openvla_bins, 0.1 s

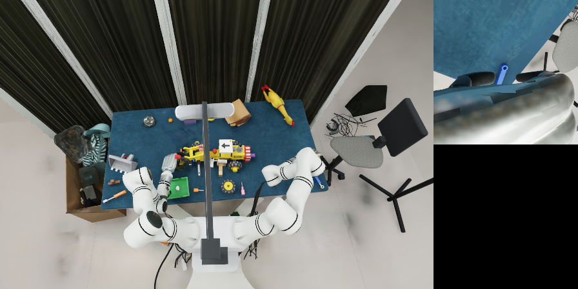R 481 90 1328, 27 36 89, 71 -70 7, 30, tips -6 90 124, -20 116 148, -18 82 83, -33 77 73, -53 77 67. L -173 96 1412, 72 1 70, -27 -92 29, 8, tips -6 99 128, 14 107 156, 19 77 104, 39 77 99, 54 76 80. Camera 1356, 0 -45 -89

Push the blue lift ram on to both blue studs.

131 132 131 128 129 133 94 128 128 128 128 128 128 128 128 128 128 128 128 128 128 128 128 128 128 128 128 128 0 128 128 128 128 128 128 128 128 128 128 128 128 128 128 128
